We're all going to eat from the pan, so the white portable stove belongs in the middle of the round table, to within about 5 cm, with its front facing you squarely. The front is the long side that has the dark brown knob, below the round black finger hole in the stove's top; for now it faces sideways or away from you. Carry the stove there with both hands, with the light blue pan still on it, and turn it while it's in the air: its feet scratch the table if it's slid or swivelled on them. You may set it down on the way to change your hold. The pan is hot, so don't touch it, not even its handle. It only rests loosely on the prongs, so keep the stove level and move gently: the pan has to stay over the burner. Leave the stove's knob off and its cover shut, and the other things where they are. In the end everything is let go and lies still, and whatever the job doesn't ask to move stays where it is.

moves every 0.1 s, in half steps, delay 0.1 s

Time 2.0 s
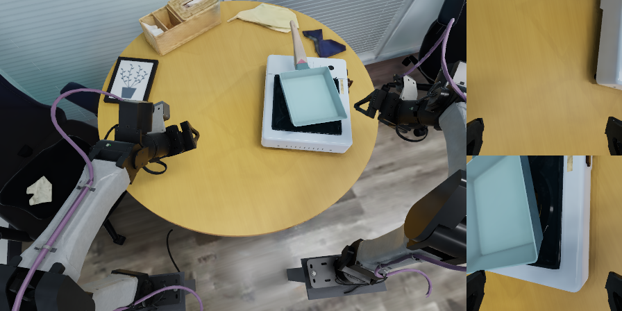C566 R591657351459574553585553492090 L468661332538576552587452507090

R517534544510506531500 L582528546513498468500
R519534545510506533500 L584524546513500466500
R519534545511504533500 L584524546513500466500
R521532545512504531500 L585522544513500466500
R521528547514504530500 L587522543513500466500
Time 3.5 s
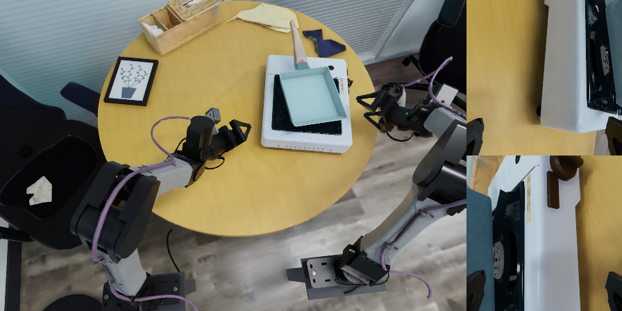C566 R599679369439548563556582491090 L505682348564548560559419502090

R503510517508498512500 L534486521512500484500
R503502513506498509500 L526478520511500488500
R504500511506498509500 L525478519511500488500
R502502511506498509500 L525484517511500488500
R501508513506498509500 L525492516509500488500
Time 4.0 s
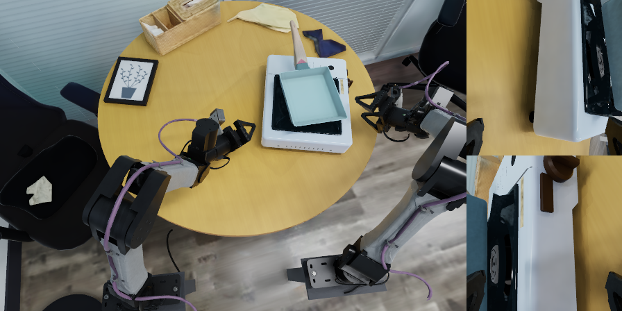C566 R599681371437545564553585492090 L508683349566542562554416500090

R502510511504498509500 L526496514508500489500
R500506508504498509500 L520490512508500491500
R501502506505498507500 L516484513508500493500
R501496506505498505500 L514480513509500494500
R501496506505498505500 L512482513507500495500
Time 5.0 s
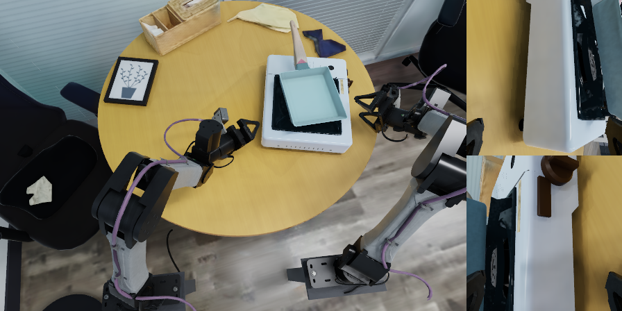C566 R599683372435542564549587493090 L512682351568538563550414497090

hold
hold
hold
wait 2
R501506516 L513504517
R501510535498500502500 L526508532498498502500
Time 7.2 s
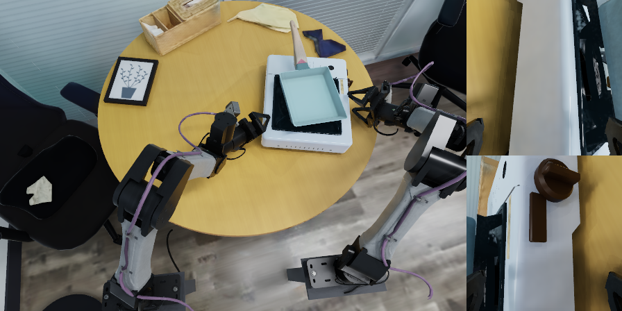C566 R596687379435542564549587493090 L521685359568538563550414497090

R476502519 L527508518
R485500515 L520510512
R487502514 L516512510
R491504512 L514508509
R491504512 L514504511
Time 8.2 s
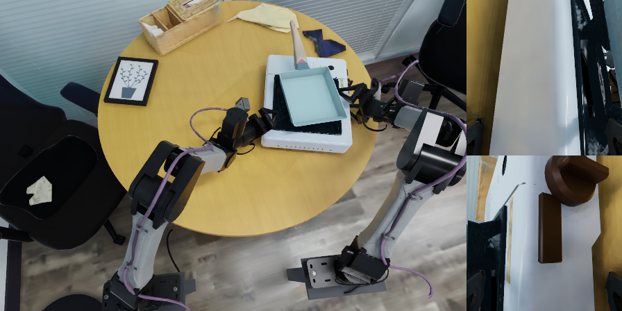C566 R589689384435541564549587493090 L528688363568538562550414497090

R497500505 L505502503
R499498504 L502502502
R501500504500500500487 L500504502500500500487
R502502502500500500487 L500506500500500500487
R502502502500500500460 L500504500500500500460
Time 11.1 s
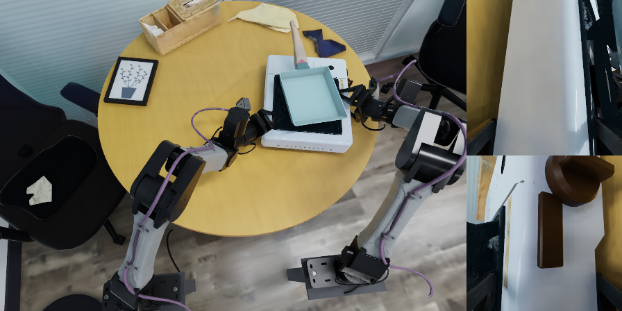C566 R588688384435542563548587493071 L528688364567540562551414499069

R503428513516498499490 L500446510515500499490
R503434517518498500490 L502452511516500499490
R502438519521496498490 L501458513519500498490
R500440518522496501490 L501462515518500500490
R500444518520496500490 L501464515518500500490
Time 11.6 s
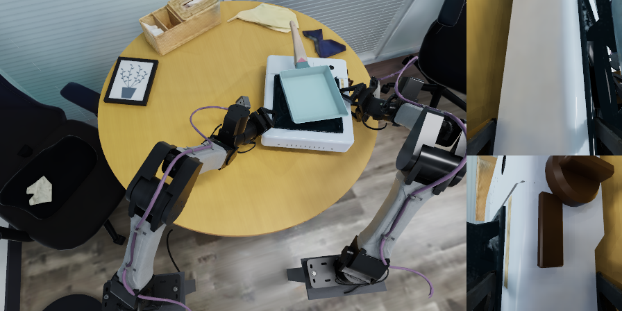C566 R588686383435543563549587490071 L528686363567541562551414501069

R500450518520496500490 L501468513518500500490
R501460516518496502490 L502474511516500501490
R499472512514496501490 L500482508512500501490
R501484506510498502490 L501492504508502502490
R502494500
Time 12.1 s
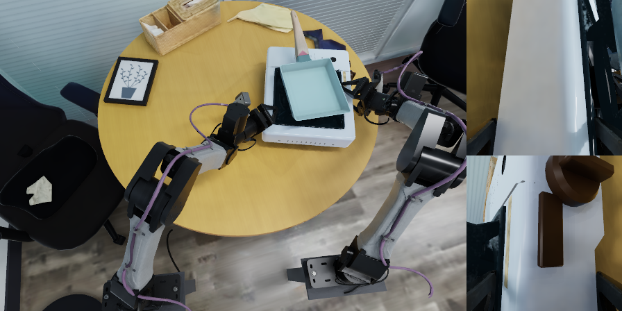C566 R588680386435539565549587498071 L528681365567536565551414495069

hold
R503502496 L503504496
R503504495 L503506496
R503506495 L503506496
R503506495 L503506495
R497498495500498498490 L504476503497502493490
R493490496501496496490 L504448509497500485490
R488486498503494496490 L505428513498498481490
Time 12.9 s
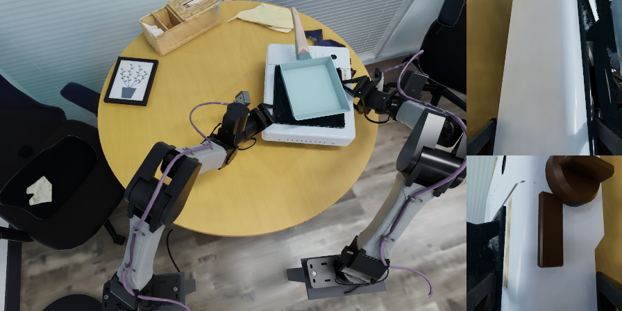C566 R588679386434537566549587499071 L528681365567535566551414494069

R479484492501498496490 L496424511495502483490
R468486487499500496490 L483424511495504485490
R457490481499504494490 L466434505493506484490
R450498477500508492490 L453450500489510485490
R443510472500512490490 L439458497491512486490
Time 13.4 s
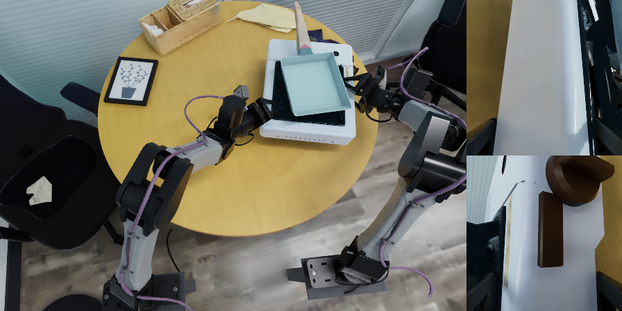C566 R586673383437538568548587496071 L525674366570535562551414492069

R435520468502514490490 L431464496491514486490
R430524465504518489490 L424466494493516484490
R430522465509520488490 L421462496497518483490
R428518464512524484490 L417454497501520484490
R428512464516526483490 L413444498504520482490
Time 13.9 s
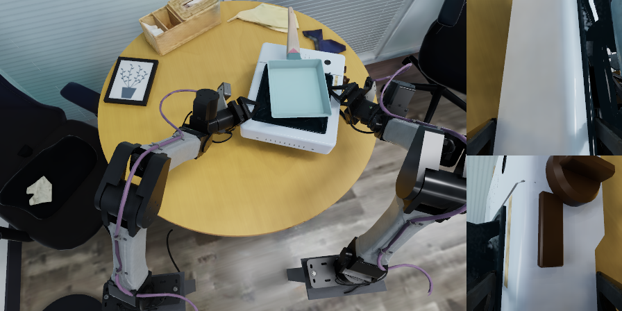C566 R573674373446541574547587486071 L510675363577538551549414489069

R452508484516520483490 L440440502504514482490
R457508483516520481490 L442426506508514481490
R455514478517524479490 L441416510510516482490
R468518479515524479490 L449420508508514481490
R462524476513528478490 L441424508506518481490
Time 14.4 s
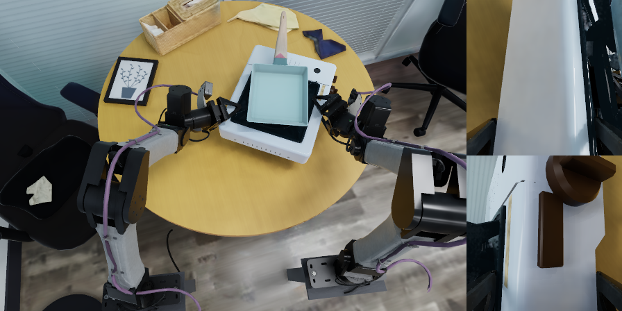C566 R560673364455541579546587482071 L497674362583536542547413483069

R461526473513530476490 L437424509504520480490
R472524478513528476490 L449422512504518480490
R471528472510530473490 L443434507501520478490
R472538466506532471490 L440448504495522476490
R484544470504530470490 L453454502491520476490
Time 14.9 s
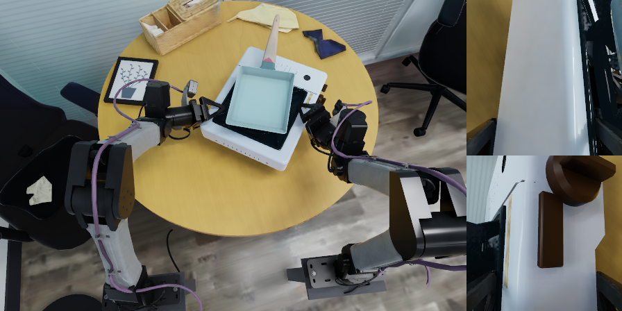C566 R549671357463538584544588479071 L485672361587536535545414476069

R485552464501532467490 L449458498487520475490
R485562456497534465490 L448462493483522472490
R484566450498536463490 L443466490480522469490
R486570448496536458490 L443466488478520467490
R500592451493534456490 L452472486477516464490
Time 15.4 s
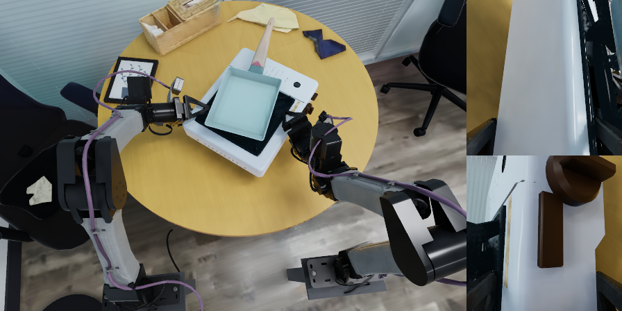C566 R537671350472538588541588476071 L475672361590535526542414470069

R510614451488532450490 L460476486475514464490
R525620456488530450490 L472484488475510464490
R536626463488526450490 L478488489473506464490
R546626467488522450490 L490494488475504462490
R555622471488522449490 L496496491479502463490
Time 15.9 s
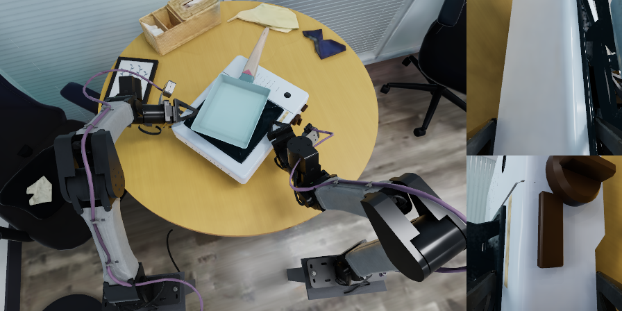C566 R531677346477539589539588472071 L469678360591536520541414470069

R561616474491520447490 L500492492480502461490
R561612472493520447490 L502492490480502461490
R563612470491520447490 L502494488480502461490
R564612468489520447490 L503498486477500463490
R563616464484518448490 L504508482472500466490
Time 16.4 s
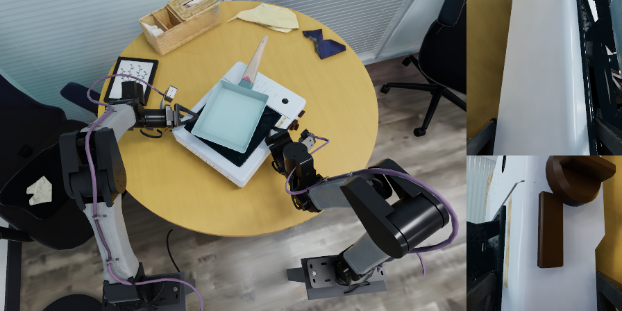C566 R530683346477539589538588472071 L468683360591537520542414469069

R562622460480516449490 L504518480470498467490
R560622455477514452490 L508524479467498473490
R559622453475512454490 L509528475464496478490
R554610456474510458490 L511528476463496482490
R550606457473508462490 L512536472458496487490
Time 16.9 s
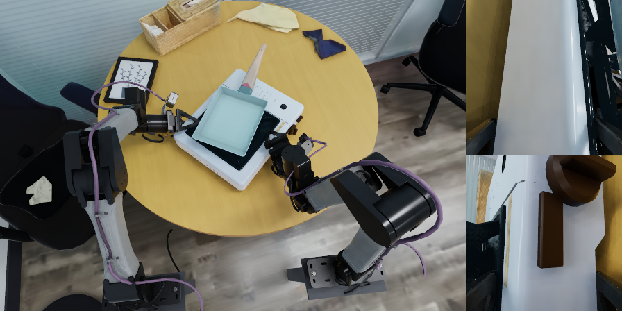C566 R530688345476542588538587469071 L468688359591538519542413472069

R548608457474510460490 L512534472460496487490
R548606457474508460490 L510534473460494487490
R548606457474510460490 L510534473460494487490
R548606457474510460490 L510534473460494487490
R548606457474510460490 L508534473460494487490
R548606457474510460490 L510534473460494487490
R544590466479510465490 L508528479468496489490
R539578471484508470490 L505522485473496490490
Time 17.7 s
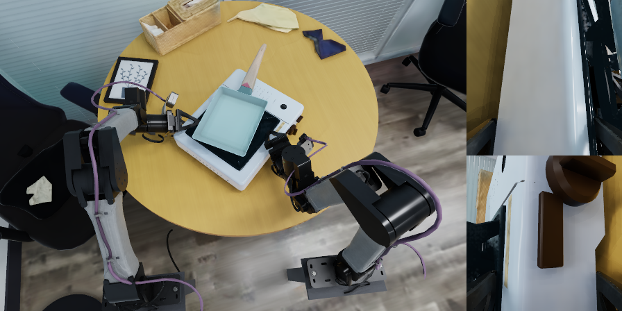C566 R530688345476541588539587470071 L468689359591537519541413472069

R534566476485508474490 L504516491479496492490
R533564478485508476490 L506512491477494493490
R530558482486508479490 L505510495481496494490
R528552483488508481490 L503508496485496495490
R525548487490508481490 L502506498487496495490
R523542488491508484490 L504504501489496496490
R520538490493508486490 L502502502491496496490
R520532494495508487490 L501500504495496497490
R518530493494508489490 L501500506495496497490
R518530493494508489490 L503500507495496497490
R518532493494508489490 L501498506495496497490
R518530493495508487490 L501500506495496497490
R518530493495508487490 L501498506495496497490
R517530495494508489490 L501500506495496497490
R517530495494506489490 L501500506495496497490
R515528495494506489490 L501500506495496497490
R515526495494506489490 L501500506495496497490
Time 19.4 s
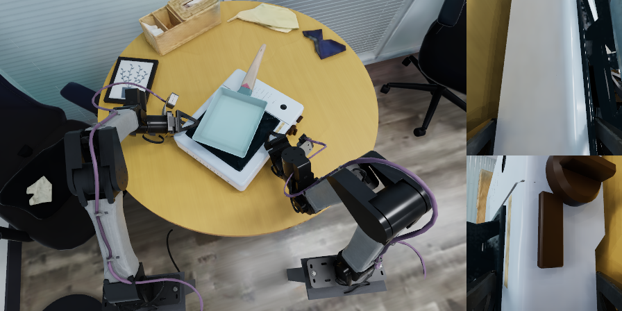C566 R530689345476541588539587470071 L468689359591537518541413471069

R515526495494506489490 L501500506495496497490
R515526495494506489490 L501500506495496497490
R519530488492506490490 L500502490484496499490
R523532480489506494490 L499504473474494499490
R523532480489506494490 L499504473476494499490
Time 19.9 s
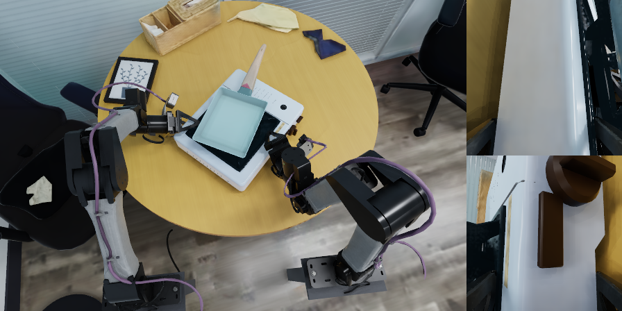C566 R530689345476540588539587471071 L468689359591537518541413471069

R523532480489506494490 L499504475476494499490
R522532482489506494490 L499504475474494499490
R522532482489506494490 L501504476474496499490
R522532482489506494490 L499504475474494499490
R522532482489506494490 L499504475474494499490
R512512490495504495490 L499498487486496499490
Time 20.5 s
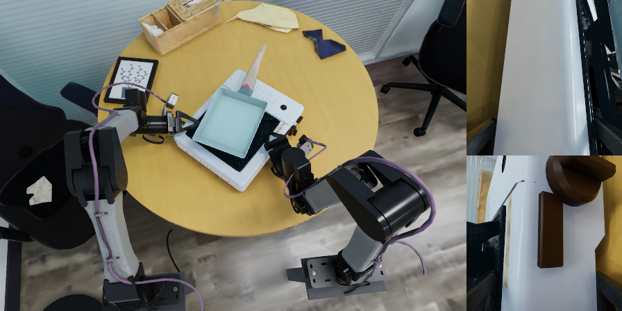C566 R530689345476540588539587471071 L468689359591537519541414470069

R502494500500500498490 L500492502498500500490
R502494500500500498514 L498492502496500499514
R502496500498502498508 L498494500496500501508
R502496500498502498507 L498494500496500501507
L498494500492498498500
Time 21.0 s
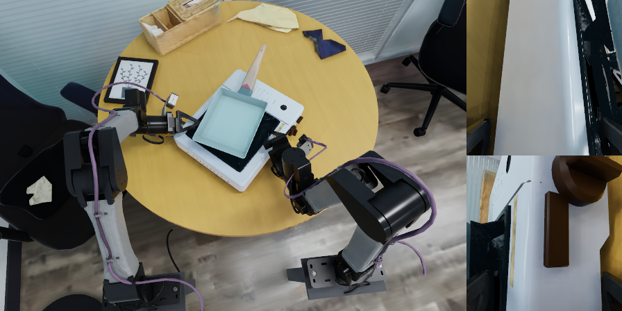C566 R530688345476539589539588472079 L468689359591537519541415467077

R504502499 L498494498488496498500
R504502499 L498496498488496499500
R504504501 L500496498488496498500
R504504501 L500496500490498498500
R504504501 L500496500494498499500
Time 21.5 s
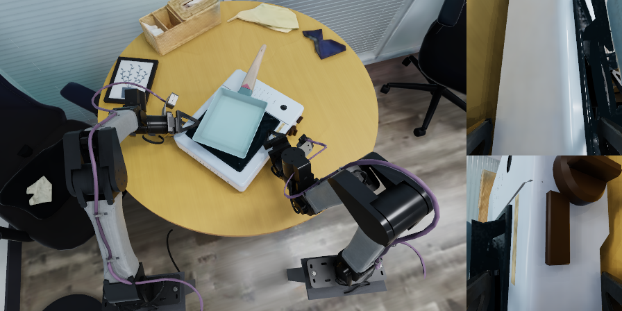C566 R530688345477540589539587471079 L468688358591537519541414470077

R504504501
R502504500 L500504498
R506498491498500500511 L490494500498500500513
R508492481498500500511 L479484502500500500513
R512490472498500500506 L473482501502500498508
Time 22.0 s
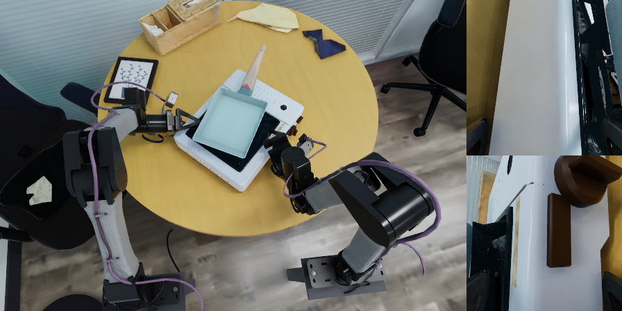C566 R530686345477540589539587471089 L468687359591537518541413473089

R516494464 L465486499
R516494461 L458494493500500498500
R520502453494500499500 L457496493499502496500
R526510444493502496500 L451496492
R529514441491502496500 L445504489497504495500
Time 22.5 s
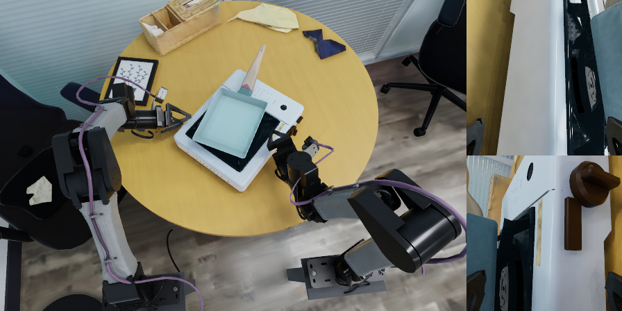C566 R532681338476537590538588473089 L459681361590538522543415470089

R530514437490502498500 L443518482493504494500
R532516437490502498500 L441528478489504494500
R522512462492498498500 L462518467488500498500
R510510490492494498500 L480506459489496504500
R503510507490492498500 L497502444488490508500
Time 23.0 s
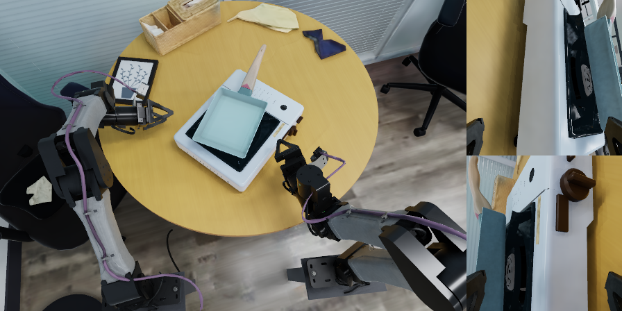C566 R536677331476536590537589474089 L447680359590538523544414473089

R500506510490488498500 L499488445492484511500
R498500512492484500500 L496484442493476513500
R496502509489482502500 L494494442493470513500
R495510505487480501500 L499516434490466510500
R494516501487478501500 L501528437488464510500
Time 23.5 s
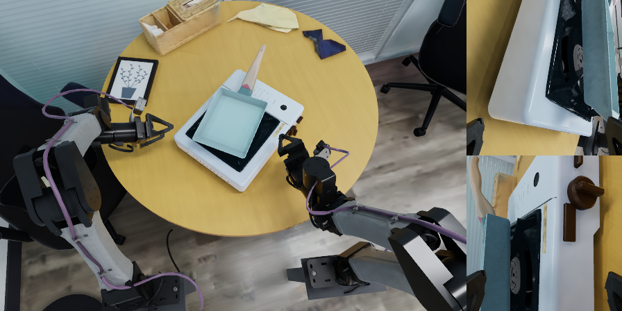C566 R537675334472538588538589473089 L450675344585545528550415485089

R495516497488480499500 L500526463492470509500
R495518495490482500500 L509522469494472507500
R495516497489482502500 L521520466496472507500
R496516497489482502500 L532522454492474507500
R498514498489482504500 L542512456496472507500
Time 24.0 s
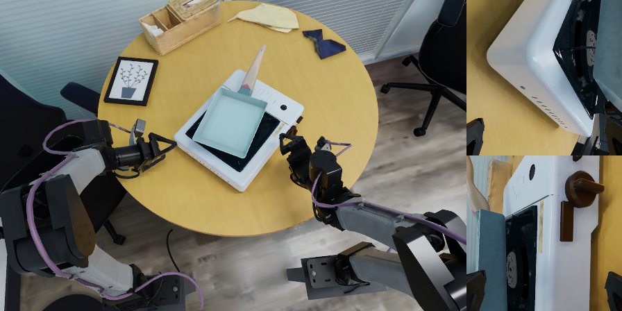C566 R538677335465542584539588472089 L454679328576551539554416504089

R497514495489482504500 L541504462500468508500
R495514495491482504500 L536504465499466506500
R495512495491482504500 L541498472502462502500
R496508497491480504500 L544496476504458501500
R496508497491482504500 L537498481504462501500
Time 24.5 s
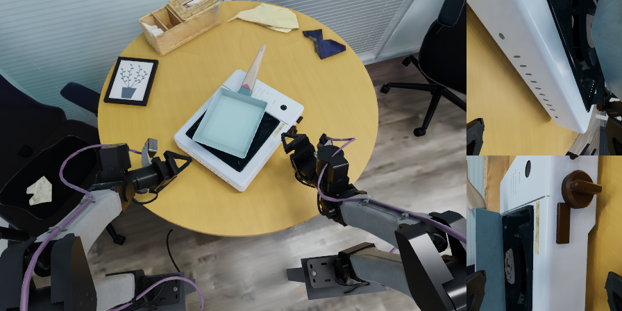C566 R539677335459544580539588471089 L465678317569555548556418513089

R496510497491482504500 L537492489508456493500
R495514495489480504500 L538488496508448489500
R497522495487480503500 L546494493508444483500
R497530495483480505500 L547488500507442477500
R496536491483480505500 L532498515505442478500
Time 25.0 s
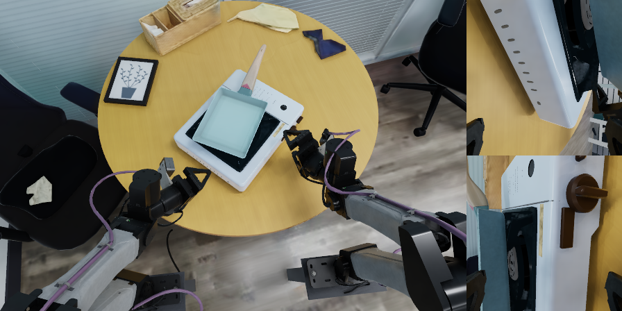C566 R540677337452546575539587472089 L480678307560552561548416524089

R496534489483482505500 L520508521504444482500
R495528487487484503500 L512514523503450486500
R494522489491486504500 L497512522502460492500
R494520491491488504500 L496504518506466493500
R495520493491490502500 L499500514508472493500
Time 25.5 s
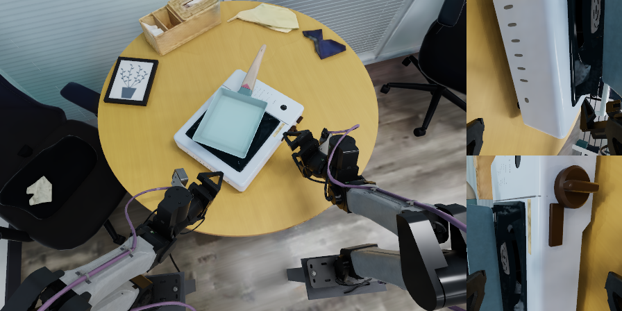C566 R540679336448549570540587470089 L486680307550550571537414534089

R495518493493490503500 L505506507507476495500
R497518493493492503500 L505510505505480495500
R499518494493492503500 L498506508505480497500
R499514496493494503500 L499506506505482497500
R497508495495494503500 L501506504505484497500
